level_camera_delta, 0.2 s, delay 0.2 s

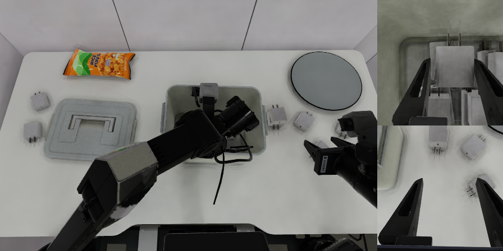R 294 497 165, -7 70 71, 100 0 10, 60. L 44 591 268, 0 77 64, 100 1 -2, 49. Camera 673, 0 92 38, 100 0 0

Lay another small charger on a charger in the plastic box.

R495483513492501501501 L486454483504504497501
